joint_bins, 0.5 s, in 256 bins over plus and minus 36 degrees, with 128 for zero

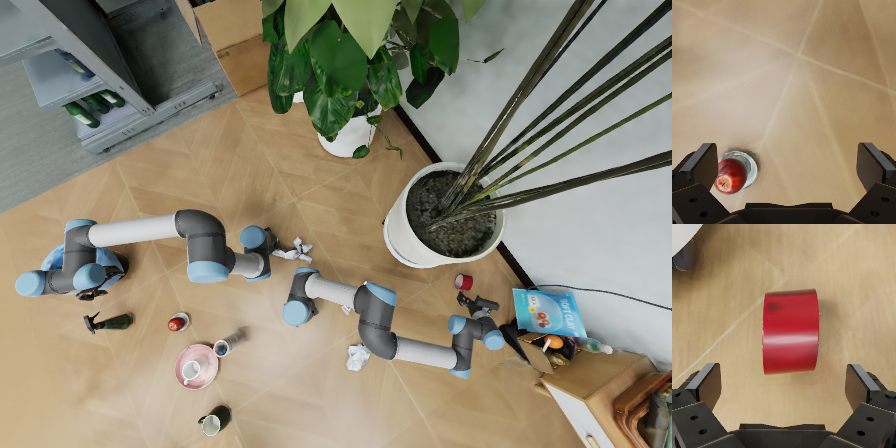R joints -226 -42 60 -109 -55 -88, 747 -586 136, 42 39 -82, 67 -74 0, 77. L joints -23 -85 82 -87 -90 45, -539 288 365, 1 0 -100, 93 37 1, 85. Camera 222 -190 1437, 12 19 -97, 85 -53 0

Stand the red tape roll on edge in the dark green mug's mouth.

132 135 126 119 128 134 216 128 128 128 128 128 128 255
